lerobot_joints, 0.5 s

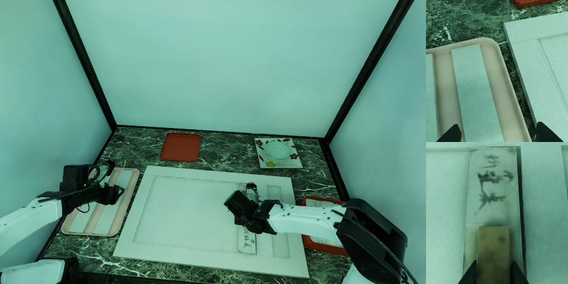R joints 58 102 57 -23 29 52, 276 -139 50, 57 -1 -82, -4 -100 -2, 29. L joints 3 67 29 -11 13 11, 307 376 90, 65 -20 -74, -24 -97 5, 72. Camera -111 -31 817, 69 5 -72, 8 -100 1
{"right_j1.pos": 57.8, "right_j2.pos": 102.2, "right_j3.pos": 56.7, "right_j4.pos": -23.0, "right_j5.pos": 29.0, "right_j6.pos": 52.3, "right_grip.pos": 31, "left_j1.pos": 2.8, "left_j2.pos": 67.4, "left_j3.pos": 29.5, "left_j4.pos": -11.1, "left_j5.pos": 13.1, "left_j6.pos": 11.2, "left_grip.pos": 76}

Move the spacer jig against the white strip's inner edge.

{"right_j1.pos": 58.5, "right_j2.pos": 103.0, "right_j3.pos": 55.4, "right_j4.pos": -21.3, "right_j5.pos": 31.4, "right_j6.pos": 52.1, "right_grip.pos": 19, "left_j1.pos": 16.3, "left_j2.pos": 68.8, "left_j3.pos": 33.9, "left_j4.pos": -15.7, "left_j5.pos": 15.6, "left_j6.pos": 17.0, "left_grip.pos": 76}
